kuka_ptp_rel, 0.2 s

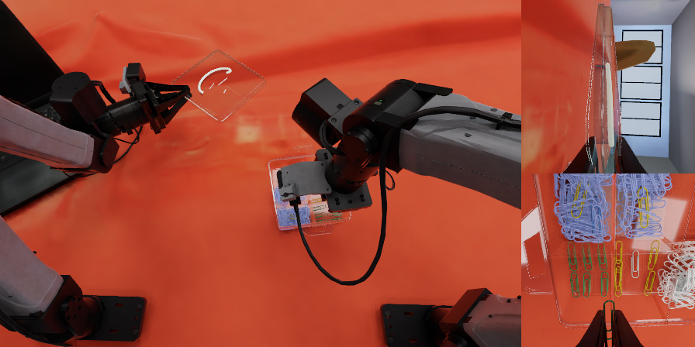R joints 41 94 65 -60 1 -58, 218 -121 88, 3 1 -100, 99 16 3, 7. L joints 0 117 41 66 56 -82, 422 171 114, 55 -83 -10, 6 -8 100, 14. Camera 50 -4 565, 39 2 -92, 3 -100 -1

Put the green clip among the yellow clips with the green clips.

R: PTP_REL {A1 0.27, A2 0.75, A3 -3.14, A4 3.55, A5 -0.27, A6 0.50}
R: GRIP(3.1)
L: GRIP(8.1)
